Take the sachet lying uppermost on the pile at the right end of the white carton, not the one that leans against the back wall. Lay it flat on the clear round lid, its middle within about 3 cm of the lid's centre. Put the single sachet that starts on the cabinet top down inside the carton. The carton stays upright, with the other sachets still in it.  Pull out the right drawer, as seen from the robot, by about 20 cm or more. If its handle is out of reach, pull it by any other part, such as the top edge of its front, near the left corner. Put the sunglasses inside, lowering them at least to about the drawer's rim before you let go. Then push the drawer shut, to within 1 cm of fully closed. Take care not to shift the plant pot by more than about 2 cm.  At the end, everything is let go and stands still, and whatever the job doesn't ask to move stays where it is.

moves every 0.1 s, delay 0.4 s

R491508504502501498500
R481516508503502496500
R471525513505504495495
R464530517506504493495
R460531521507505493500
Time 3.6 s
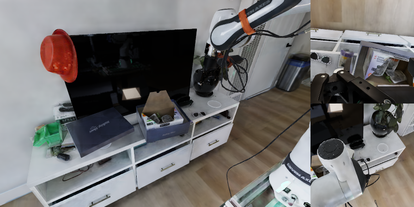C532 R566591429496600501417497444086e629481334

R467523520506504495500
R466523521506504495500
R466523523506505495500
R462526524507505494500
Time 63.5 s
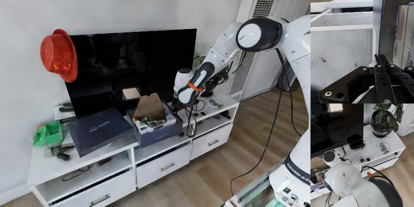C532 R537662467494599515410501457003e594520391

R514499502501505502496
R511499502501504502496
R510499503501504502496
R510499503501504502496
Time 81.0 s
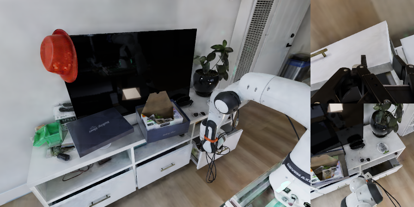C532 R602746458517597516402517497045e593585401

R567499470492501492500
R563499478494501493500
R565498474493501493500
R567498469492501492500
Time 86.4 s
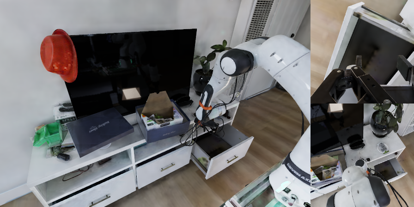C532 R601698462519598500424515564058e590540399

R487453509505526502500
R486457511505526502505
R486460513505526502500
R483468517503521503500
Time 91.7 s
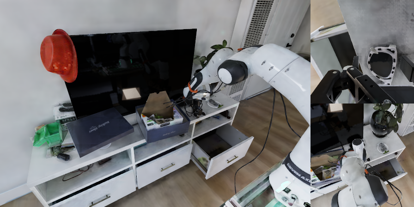C532 R583686496508600502479500598066e591550402

R501500500500499500460
R501500500500499500460
R501500500500499500460
R501500500500499500460
R501500501500499500460
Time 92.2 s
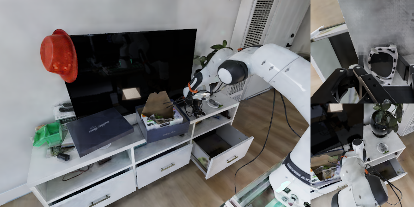C532 R583686496508600502479500598048e591550402

hold
hold
hold
hold
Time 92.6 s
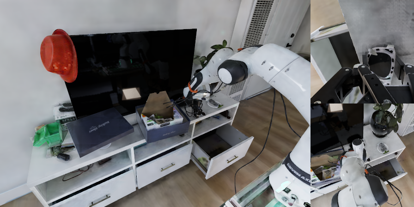C532 R584686496508600502479500598042e591550402

R501487500
R502473499
R507462493500497500490
R511456486500494499490
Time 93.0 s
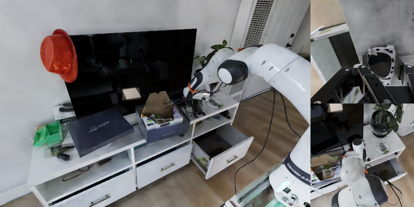C532 R584686496508600502478500598042e591549402

R517466477499487499490
R522478470499481499490
R526490466499477499490
R527498463499475499490
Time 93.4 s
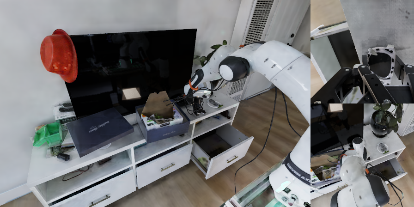C532 R584680497507600503476499597042e591545401

R526500463498474500490
R526499464498473501490
R526498467499473502490
R526496468499473502490
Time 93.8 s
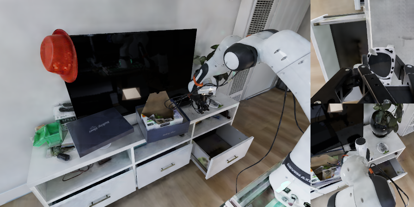C532 R590673492507600504462499592042e593535398

R526497468499473502490
R525497469499473501490
R523500471499473501490
R522502473499473501490
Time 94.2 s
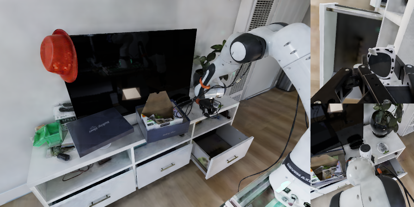C532 R599675481506600504435501576042e598527397

R519506477499473502490
R518509479499474502490
R517520482500481501490
R517529483500487501490
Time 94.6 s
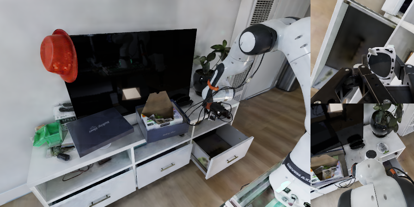C532 R607676472504600504417501555042e605522398

R513532487500493501490
R508541492501496501490
R505548498
R503554501
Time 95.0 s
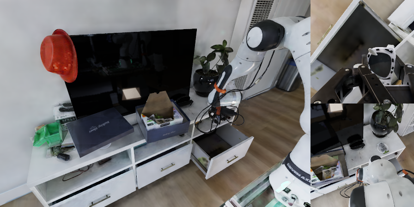C532 R613680465502600504406500534042e612521399

R502546506
R501548509
R501551511
R501556512
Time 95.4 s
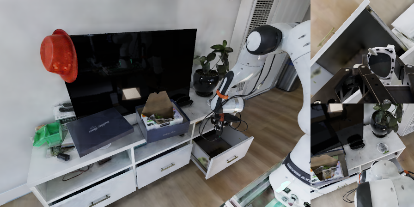C532 R616687460501600504404500529042e615525402

R502548512
R502551511
R502553511
R501557511
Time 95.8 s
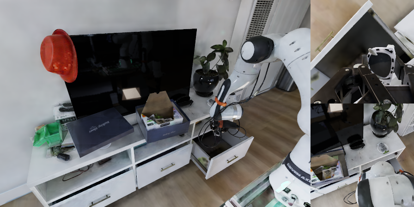C532 R616700458501600504404500529042e615536407

R501550511
R501552510
R501554510
R501558510
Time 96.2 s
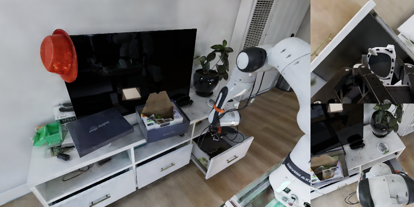C532 R617712457502600504404501529042e615547410

R501550510
R501553509
R501552509
R501551509
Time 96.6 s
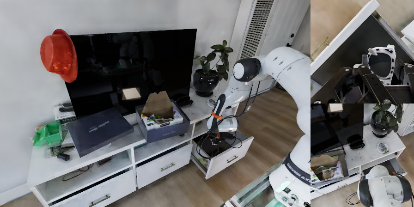C532 R617724457502600503404501528042e615558412

R501546509
R501541509
R501536509
R501532508
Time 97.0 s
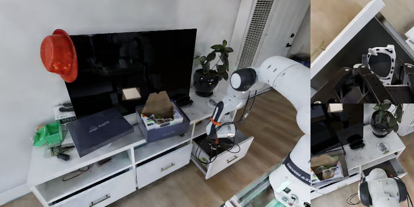C532 R617735457502600503404501528042e615570411

R501529507
R501526506
R501522505
R501521504
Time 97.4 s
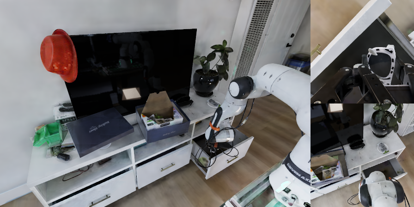C532 R617743457502600504404500528042e616578410

R501521504
R501521503
R501520503
R501517503
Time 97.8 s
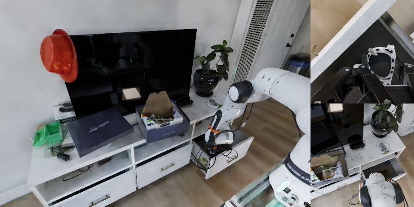C532 R617748458501600505404500528042e616583409

R501514502
R502512502
R502511502
R501510502
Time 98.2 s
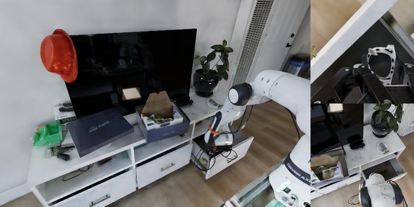C532 R617751458501600506404500528042e616586408

R500507504
R499504504
R498501503
R498499501
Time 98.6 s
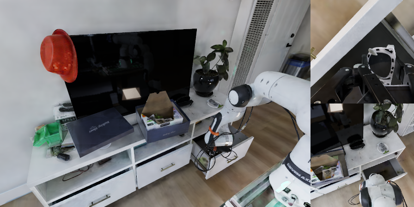C532 R617752458501600505404500528042e617588408

R499498500
R500498499
R500498499
R500498499
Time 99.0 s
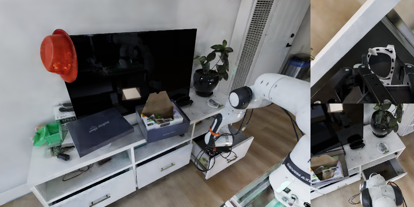C532 R618754459501600505404499529042e618591407

R500498499
R500498499
R500498499
R500498499
R500498499
R500498499
R500498499
R500498499
R500498499
R500499498
R500499498
R500499498
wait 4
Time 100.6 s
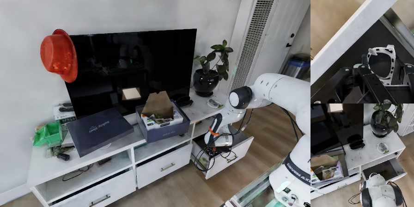C532 R617754459501600505404499529042e618590407

hold
hold
R501500500500500499524
R501500500500500499524
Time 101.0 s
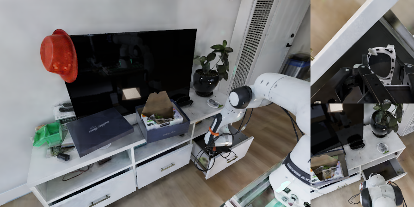C532 R617754459501600505404499529042e618590408

R501500500500500499524
R501500500500500500517
R501501500500500500507
hold
hold
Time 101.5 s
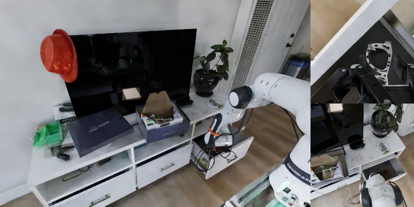C532 R617754459501600505404499529053e617590408

hold
hold
hold
hold
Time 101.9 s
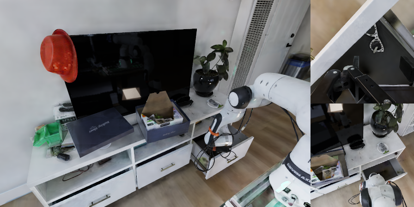C532 R617754459501600505404500529066e617590408

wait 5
R500488498500500500492
R499475496500500500492
R499457489500500500482
R498442484500500500488
R499446473499493499478
R499454464497486499488
R501469455496479498477
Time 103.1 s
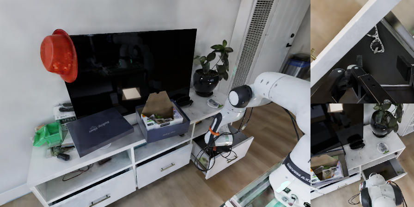C532 R618752458501600504404500529056e617587408

R504480450495475497487
R506487449495473497476
R508490451496473497485
R506499460497475497480
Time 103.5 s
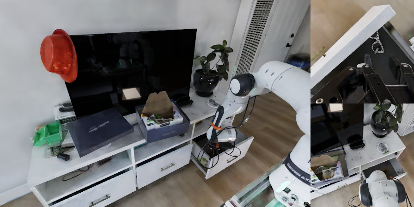C532 R618740452502600501403502523033e616574411

R504507468498477497488
R499519485500484498494
R495531499502489499500
R493531509503493500500
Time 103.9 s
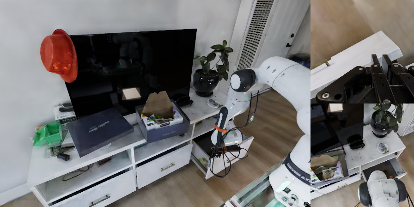C532 R620738436506600494400505499009e615569411

R492529516504495501500
R492521520503496501500
R492515521503497501500
R490510521502497500500
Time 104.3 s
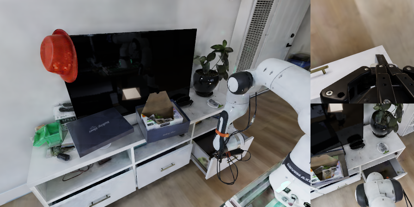C532 R621742429509599491401507485000e612572411

R489508520502497500500
R484507527504497501500
R481507534506497502500
R475507544509498503500
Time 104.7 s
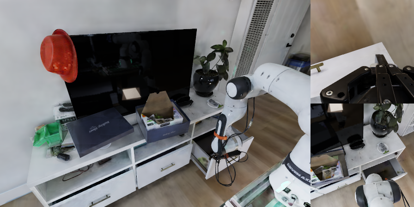C532 R619747432508599493401507484000e611577410

R470506553511498504500
R472506549510498504500
R471506552511499504500
R470506553511500505500
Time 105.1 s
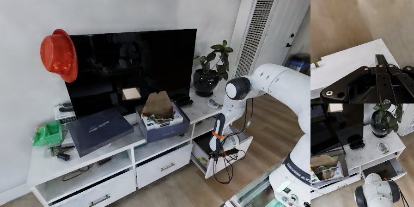C532 R617747436508599494402507483000e611578409

R474506545510500504500
R472505548511500504500
R471505551511500505500
R474505544510500504500
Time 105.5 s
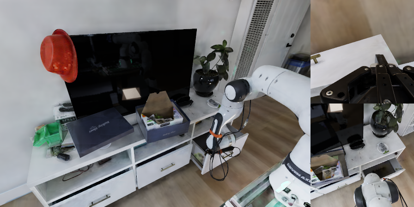C532 R612747446506600500402506482000e610580409

R472505548511501505500
R470505551511501505500
R474504545510501504500
R473504547510501504500
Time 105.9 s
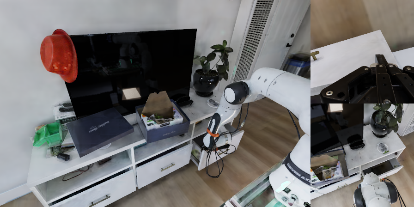C532 R606747457503600507402505482000e609583408

R473504546510501504500
R476504540509501504500
R478504536508501504500
R480503532507501503500
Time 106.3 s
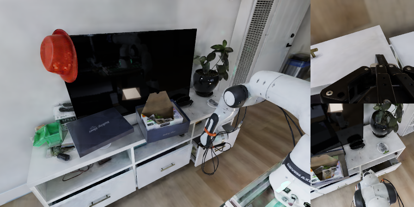C532 R602747465501599513402503482000e609587407

R482503530506501503500
R483503528505501502500
R485502523504501502500
R486502522504501502500
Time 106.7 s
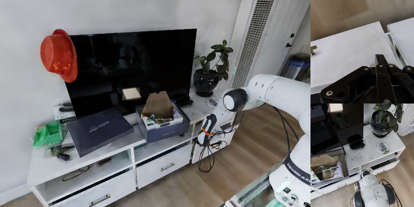C532 R597748474499598518402502482000e609591405

R486502520504501502500
R486501520504501502500
R488501518504501502500
R487501518504501502500
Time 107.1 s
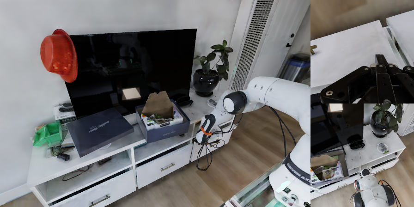C532 R595748479498598520402502482000e609594404

R487501519504501502500
R487501518503501502500
R488501517503501502500
R489500515504501502500
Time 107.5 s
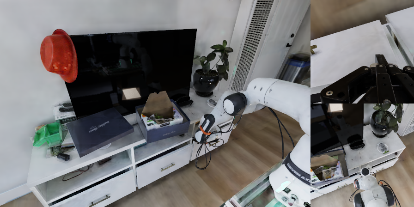C532 R593748481498598520402502482000e609595403

R489500515505501502500
R489499515505500502500
R489499515505500502500
R489499515505499502500
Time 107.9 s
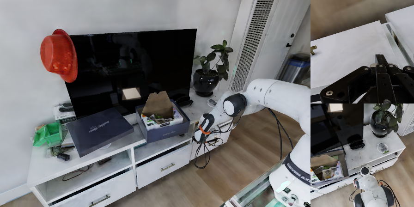C532 R593748482498598519402502482000e609596403

R489499515505499502500
R490498515505499502500
R490497516505500502500
R491496516505500502500
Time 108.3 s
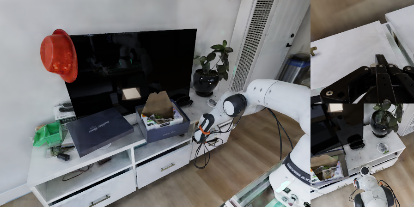C532 R593748482498598519401502483000e609597403

R497494504505500502514
R504492492505500502508
R510487480504499502522
R515482468503499502513
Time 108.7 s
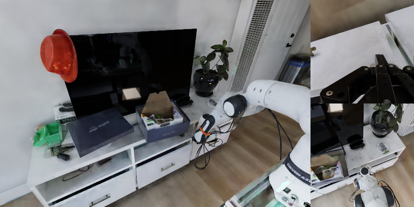C532 R592749482499598519402502483000e610598402

R519480463500500501513
R523464460499500500539
R524449459498500499536
R522444461498500499540
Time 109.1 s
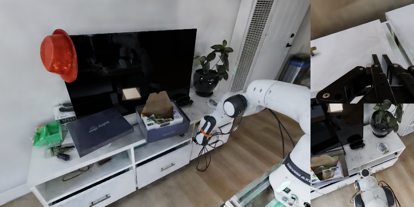C532 R593749480497597523402501483016e610596403

R519443463497500499540
R515452468497500499540
R513461471497499499537
R510472477498499499527
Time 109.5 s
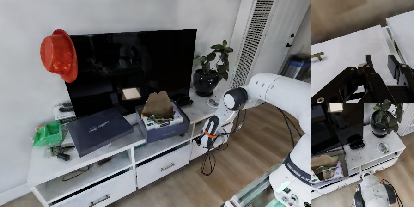C532 R598744473496597525402500483035e609588406

R508480481499499499517
R507486485499499499508
R506489488
R505490490
